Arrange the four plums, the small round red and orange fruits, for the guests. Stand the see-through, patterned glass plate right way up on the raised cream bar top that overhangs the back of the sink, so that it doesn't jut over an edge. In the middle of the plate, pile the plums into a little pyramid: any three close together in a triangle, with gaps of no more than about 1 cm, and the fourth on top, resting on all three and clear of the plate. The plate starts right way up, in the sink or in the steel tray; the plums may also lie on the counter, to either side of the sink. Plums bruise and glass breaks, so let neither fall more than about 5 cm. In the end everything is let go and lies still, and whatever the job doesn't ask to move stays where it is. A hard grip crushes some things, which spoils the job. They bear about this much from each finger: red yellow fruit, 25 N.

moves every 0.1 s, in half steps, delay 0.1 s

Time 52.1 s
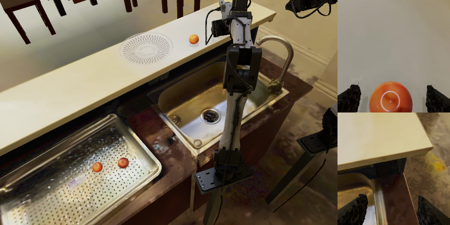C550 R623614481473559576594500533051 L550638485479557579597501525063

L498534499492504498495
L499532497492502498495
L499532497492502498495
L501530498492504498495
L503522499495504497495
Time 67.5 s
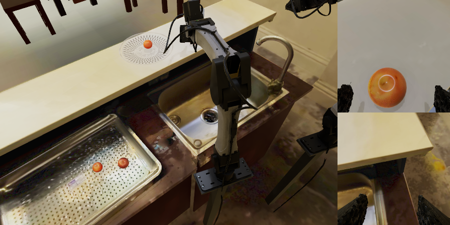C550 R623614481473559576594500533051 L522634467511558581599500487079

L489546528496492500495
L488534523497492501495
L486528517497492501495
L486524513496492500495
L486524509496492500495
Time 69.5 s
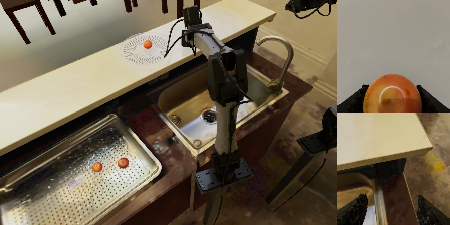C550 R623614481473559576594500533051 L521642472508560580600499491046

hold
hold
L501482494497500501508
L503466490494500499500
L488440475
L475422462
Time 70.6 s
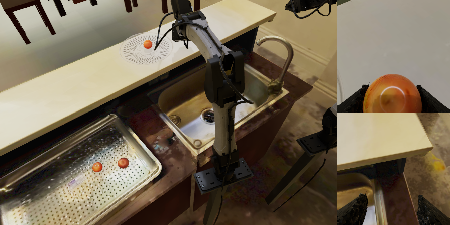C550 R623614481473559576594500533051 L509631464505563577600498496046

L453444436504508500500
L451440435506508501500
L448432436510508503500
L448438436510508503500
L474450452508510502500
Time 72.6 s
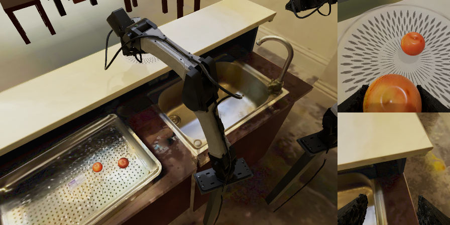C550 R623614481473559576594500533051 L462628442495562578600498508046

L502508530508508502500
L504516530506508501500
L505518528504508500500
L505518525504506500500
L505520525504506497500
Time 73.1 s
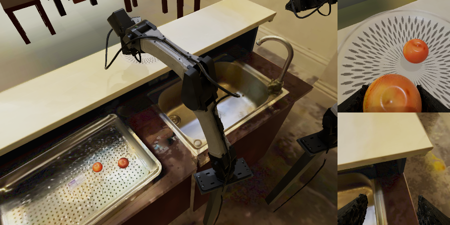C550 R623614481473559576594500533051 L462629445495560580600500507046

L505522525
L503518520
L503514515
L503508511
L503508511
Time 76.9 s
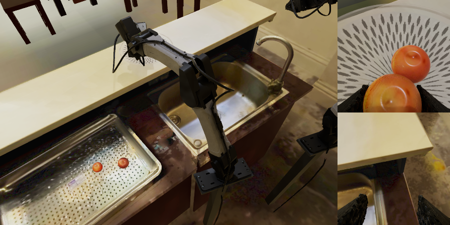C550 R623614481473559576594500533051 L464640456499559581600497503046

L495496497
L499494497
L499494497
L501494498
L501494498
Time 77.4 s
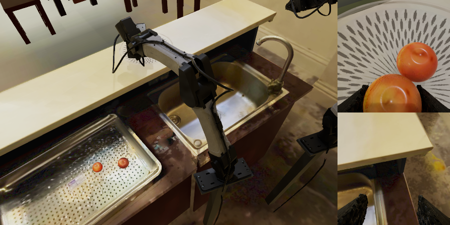C550 R623614481473559576594500533051 L464640455497560580600498505046

L501494498
L501494498
L501494498
L501494498
L501494498
L501494498
L501494498
L501494498
L503496499
L503496499
L503496499
L501494498
L501492498
L503492499
L503492499500500500514
L503494499500500500511
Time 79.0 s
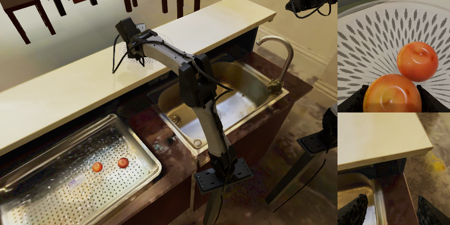C550 R623614481473559576594500533051 L464641455497560580600498505048

L501494498500500500505
L501494498
L501494498
L500496500
L504482493
L507468488496500498500
L508450464
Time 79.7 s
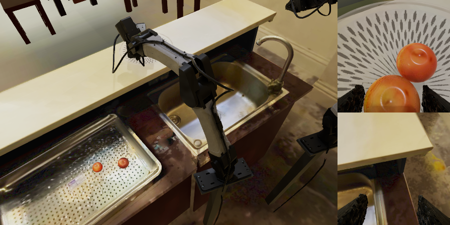C550 R623614481473559576594500533051 L464639455497559580600499505057

L512442440497502496500
L511460417495504497500
L503472406495504497500
L503486406493506496500
L505512407489506494500
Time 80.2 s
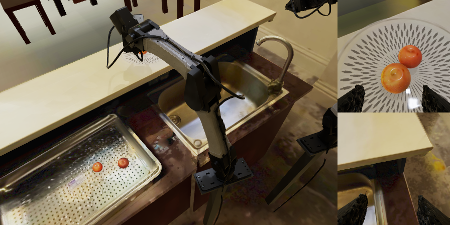C550 R623614481473559576594500533051 L463624443494557582600502506057

L506532408487506491500
L505540407487506491500
L504540409489506492500
L504540409489506492500
L506542410489506492500
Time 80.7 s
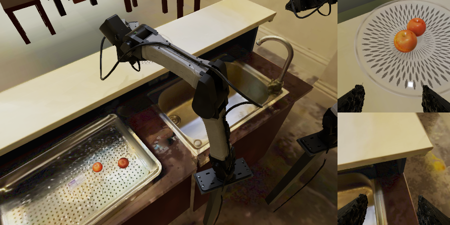C550 R623614481473559576594500533051 L460623425491559580600503508057

L510540439491508491500
L511546442492508489505
L509550437492508489505
L507554420492504489500
L506544438494504490500
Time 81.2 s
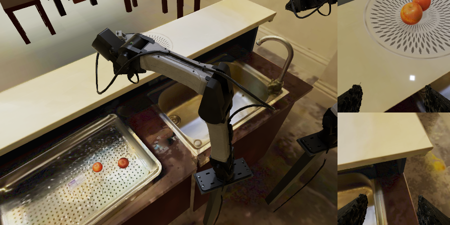C550 R623614481473559576594500533051 L458626410490562578599504509061

L511544442496506491500
L510548439497506489500
L510558426495506488500
L506548442496504486500
L511550447498506487506
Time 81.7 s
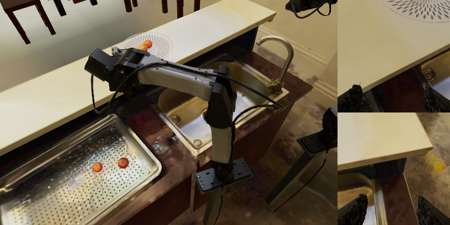C550 R623614481473559576594500533051 L455631396487564576599506512061

L512554445498506487506
L510566431497504485500
L511552447498504487500
L513552450498504487500
L514556449500506487500
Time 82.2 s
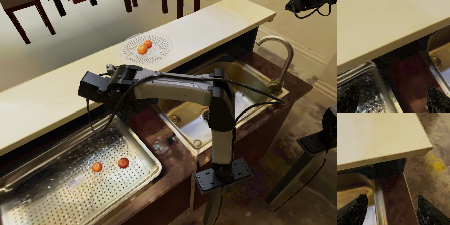C550 R623614481473559576594500533051 L452637383484566573599507515066

L512566436501504485500
L511556449501502485500
L513560455501504485506
L511566454502504483506
L509578441503502481500
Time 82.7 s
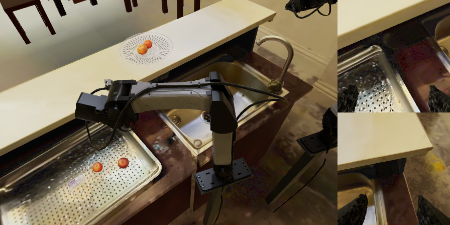C550 R623614481473559576594500533051 L450643372481567572598510516070

L510570453504502480500
L511578458505504478500
L511584458505504478500
L511594447506502476500
L511580458506502476500
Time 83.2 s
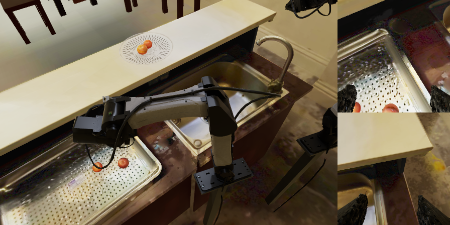C550 R623614481473559576594500533051 L448650360479568570598511519072

L512580461508502477506
L512584461508502477506
L510596453508498477500
L513584464510498478500
L510586469509500480500
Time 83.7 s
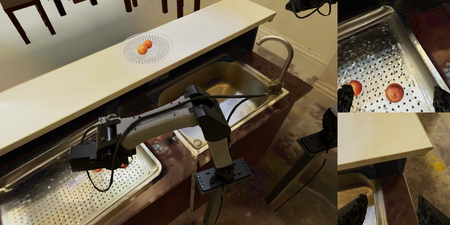C550 R623614481473559576594500533051 L446662347478570568597507523077

L505588471509500484500
L503598465510498482500
L507590470510498482500
L509584491509500484500
L512576511510502485500
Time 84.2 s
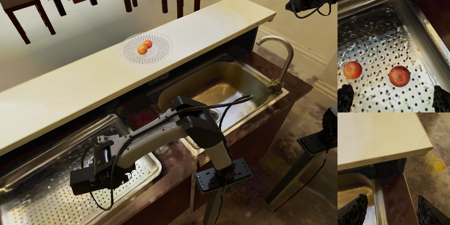C550 R623614481473559576594500533051 L444671340477570568596507526077

L513576518509502484500
L513574518510502482500
L515568519510502482500
L516564520510502481500
L520562522510502481500
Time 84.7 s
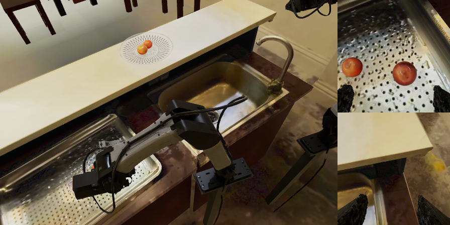C550 R623614481473559576594500533051 L442677340476570567596509525077

L520562522511500479500
L523562524510500478500
L522560523511500476500
L524554522511500476500
L524550518511500476500
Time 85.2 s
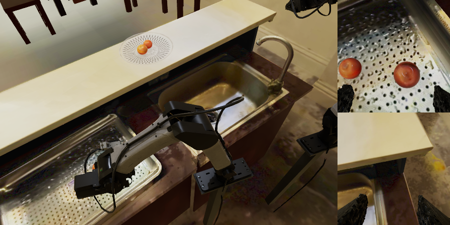C550 R623614481473559576594500533051 L441680341476570567596510525077

L527546517511500476500
L529544518511500476500
L529544518511500476500
L529544518511500476500
L525538516510500478500
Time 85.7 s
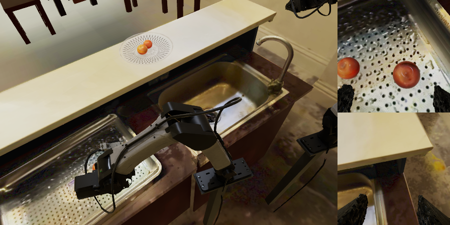C550 R623614481473559576594500533051 L442682342477570568597508525077

L520520513508500486500
L513504509507498492500
L510496507506498494500
L507496504
L504494502
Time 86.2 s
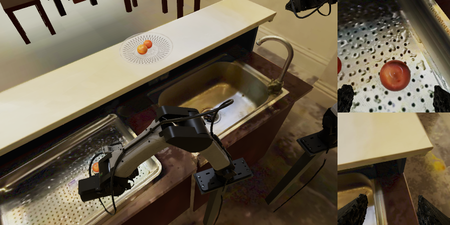C550 R623614481473559576594500533051 L444687343482569570597500525077

L502496501
hold
hold
hold
hold
hold
L498496499
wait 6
L491510504498500504500
L486522509
L485534515
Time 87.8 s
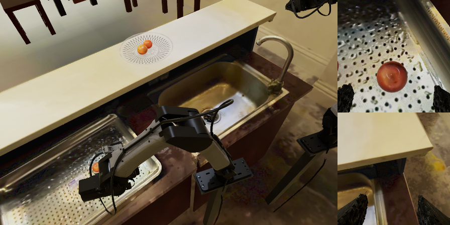C550 R623614481473559576594500533051 L445686344483568571597498526077

L484546517
L487556516
L487562516
L487562516499498502495
L487560516499498502495
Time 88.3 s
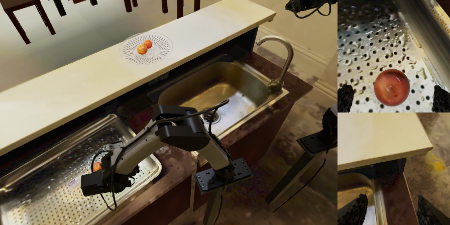C550 R623614481473559576594500533051 L444691348483568571597498525077

L488554514498498504495
L489550512498498504495
L489542508499500502495
L489536503497500501495
L491532500497500501495
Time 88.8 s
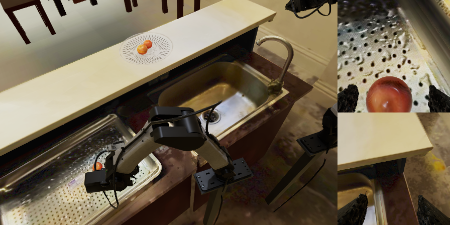C550 R623614481473559576594500533051 L444697351483568571597498525067

L491524500496500503495
L492524498498500504495
L492524498496498503495
L493524496497498501495
L496522498497500501495
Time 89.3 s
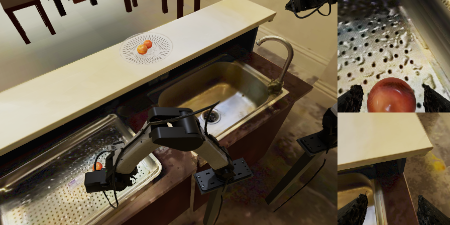C550 R623614481473559576594500533051 L443698352482568571597499525059

L499518497498500499495
L501510498498500499495
L501504498497500501495
L501502498497500501495
L501502498498500499495
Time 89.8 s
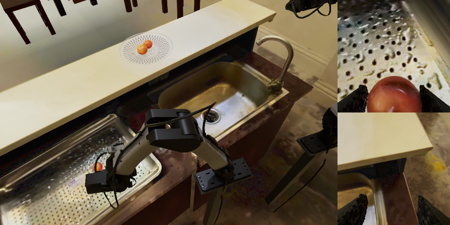C550 R623614481473559576594500533051 L443700352482568571597499525050

L501498498498500499495
L499498497498500499495
L501498498500500500495
L501498498500500500495
L501498498500500500495
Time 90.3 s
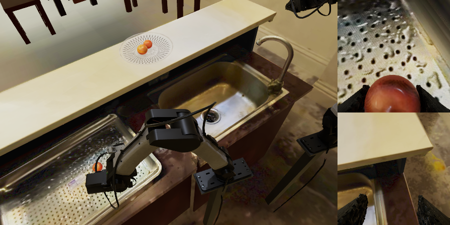C550 R623614481473559576594500533051 L443700351482568571597499525045

L501498498500500500508
L504478497499500497500
L508458498500500496500
L511424501498496495500
L509392505496494498500
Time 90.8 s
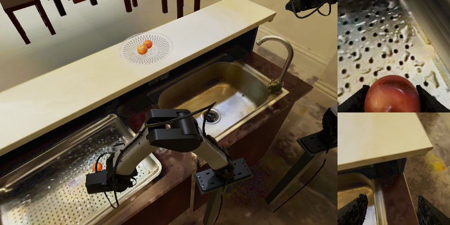C550 R623614481473559576594500533051 L444700351484569571597496525045

L513364527494486499500
L519354549493478496500
L535364569493474492500
L548380576495470488500
L555400575494466485500
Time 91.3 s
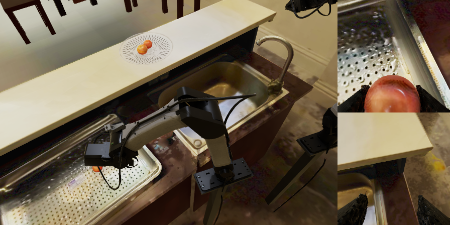C550 R623614481473559576594500533051 L447677360479573565595499532045

L556408573493464487500
L552410571494462490500
L551410571495460493500
L549410570496458495500
L544408569496458500500
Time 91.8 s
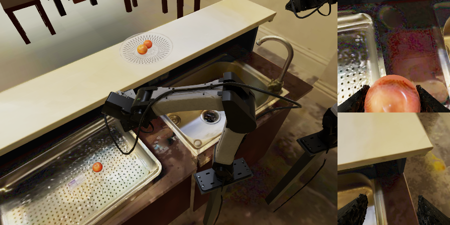C550 R623614481473559576594500533051 L459660378475577558589495545045

L537398570499456506500
L531386569501454512500
L528384570505452516500
L528384570507450517500
L527388572509450521500
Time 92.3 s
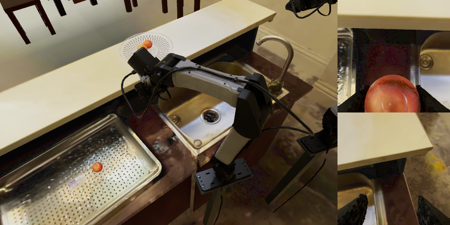C550 R623614481473559576594500533051 L472647398467580550581497558045

L526388573511448522500
L517406566512450520500
L505426557511452517500
L501438548511454517500
L490446527512464516500
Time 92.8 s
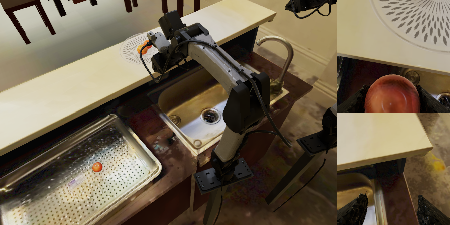C550 R623614481473559576594500533051 L483633416453577544570502571045

L494444533514468517500
L498440542515470519500
L504434564518472521500
L505444553517478518500
L497452551517476518500
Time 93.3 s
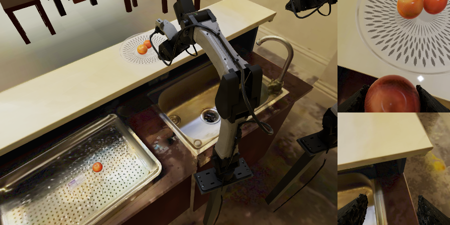C550 R623614481473559576594500533051 L489627429444572541562504579045

L495454556517474518500
L499452572518474521500
L500458559517478518500
L479476552516478517500
L459484546517476518500
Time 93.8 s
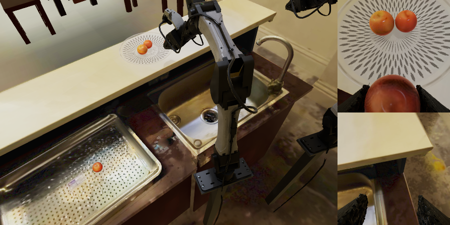C550 R623614481473559576594500533051 L492627442437568539556504583045

L454488552518476517500
L457484550521480516500
L456476540523484517500
L455468528524488515500
L454470523522488514500
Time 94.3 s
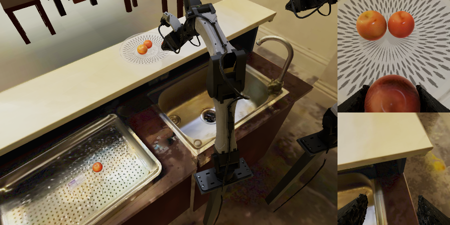C550 R623614481473559576594500533051 L489633449434566535551506586045

L454480518516490513500
L456490515512490511500
L458494514510492510500
L463496514508494511500
L463496514508494511500
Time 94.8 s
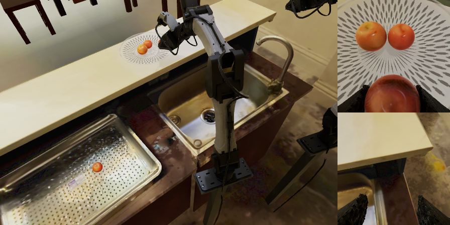C550 R623614481473559576594500533051 L485632450432564536549503587045

L462496516508496511500
L467492514508496511500
L471488512509496509500
L475484512509496509500
L476484510507496508500
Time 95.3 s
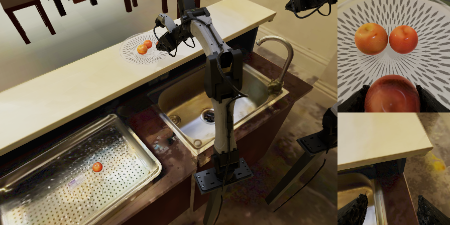C550 R623614481473559576594500533051 L483634451431563536548503588045

L476486510507496508500
L476484510507496508500
L480482507509496509500
L485480506507498508500
L491484504505498507500
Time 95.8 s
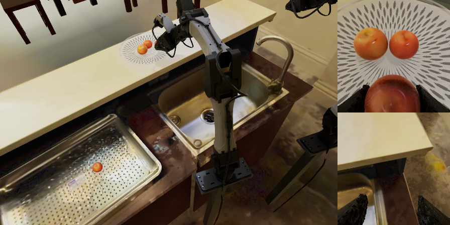C550 R623614481473559576594500533051 L481634452430561537548502588045

L496490500
L497496496
L500498496
L500500496
L502500496
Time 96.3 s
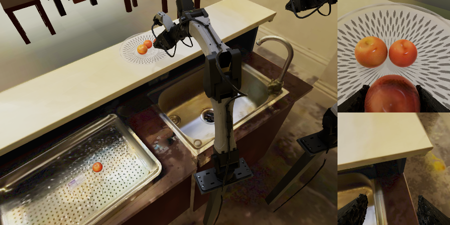C550 R623614481473559576594500533051 L480632453428559537547502588045

L502500496
L502498496
L502496496
L502496496
L501496498
L501496498
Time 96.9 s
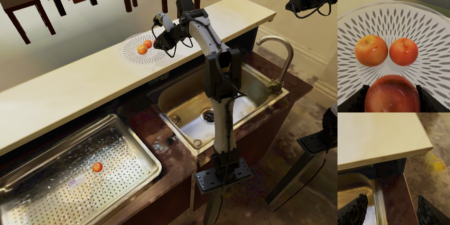C550 R623614481473559576594500533051 L480633453428559537547502588045

L501494498
L501494498
L501494498
L501494498
L501494498
L493502501
L484510505
L479516505
L478520506
L488518509
L492514514
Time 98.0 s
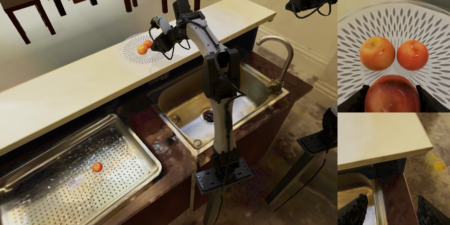C550 R623614481473559576594500533051 L477635452427559535545503589045

L493512517504504497500
L494512515504504497500
L492516514502504496500
L493520517500506496500
L495522518500506496500
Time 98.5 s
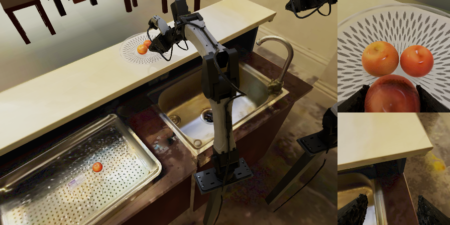C550 R623614481473559576594500533051 L475635452426558535544503590045

L496524520500506496500
L498528520500506496500
L500530521500506496500
L501530519498506495500
L503526520498506495500
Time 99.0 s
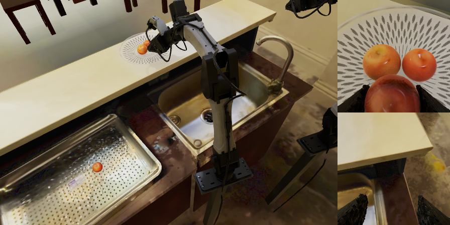C550 R623614481473559576594500533051 L473636452426558535544503590045

L501524519498506495500
L501524519500506496500
L501524519500506496500
L502524517498504495500
L502524513497504496500
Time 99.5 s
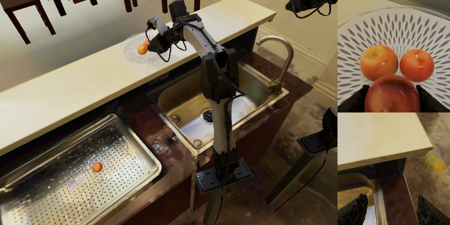C550 R623614481473559576594500533051 L473636453427558537546501589045

L501520510
L500508504
hold
hold
hold
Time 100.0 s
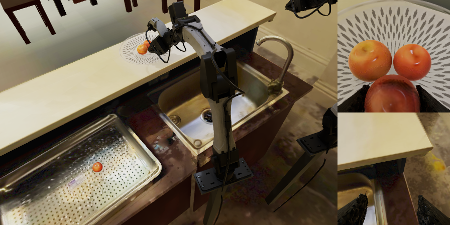C550 R623614481473559576594500533051 L474638454428559537547501588045

L501502498500500500514
L501502498498500499511
L499502497498500499505
hold
hold
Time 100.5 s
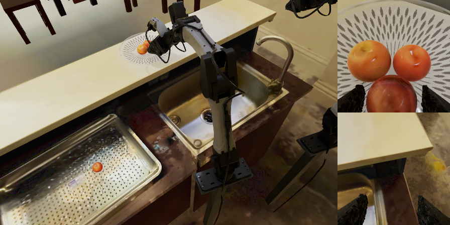C550 R623614481473559576594500533051 L474639454428559537547501588056

hold
L506486494496500498500
L509472487494500499500
L531450480496500498500
L552434476500498500500
L550438450503496499500
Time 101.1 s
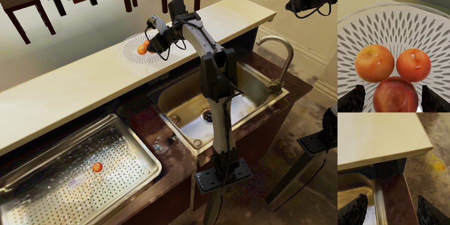C550 R623614481473559576594500533051 L474635453429560537547502588056

L545438424504494500500
L530434403506492501500
L510436389509490500500
L495448391511488501500
L485466394509488500500
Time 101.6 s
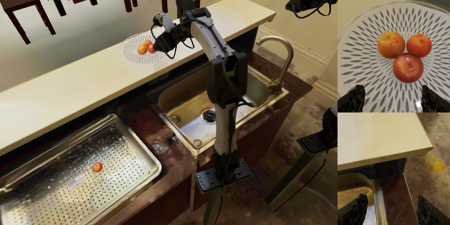C550 R623614481473559576594500533051 L481628442430561537548502588056

L478478402509490500500
L478480411511492501500
L477478417512496502500
L475482420514496503500
L476486423513498505500
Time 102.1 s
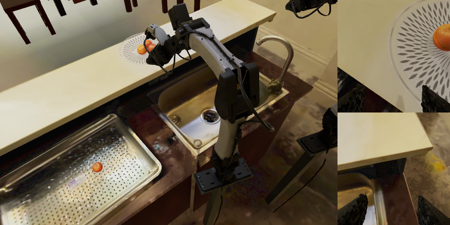C550 R623614481473559576594500533051 L474630420428562530540501592056

L476490426513498505500
L476494430512498507505
L473496433512498507505
L471500436512498507500
L470504438511498508500
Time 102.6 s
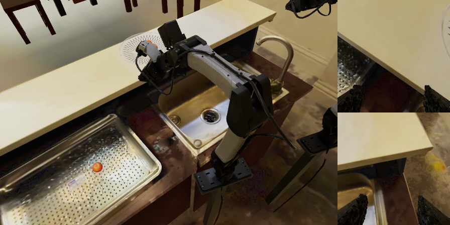C550 R623614481473559576594500533051 L468634405427562527535500594060

L471506441511500508500
L471506444511500508500
L468506446510500510505
L467508448510500510505
L466510450509500512500
